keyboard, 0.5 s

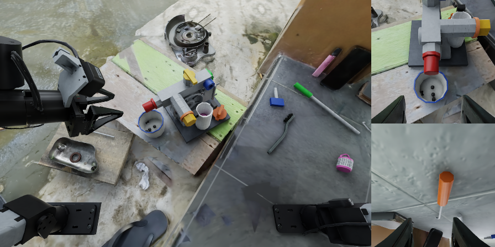R 699 493 94, -20 84 51, -90 5 -43, 36. L -161 336 188, 67 63 39, 51 0 -86, 50. Camera 692, 0 92 39, 100 0 0

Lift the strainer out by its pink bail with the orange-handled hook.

R> s1 x1
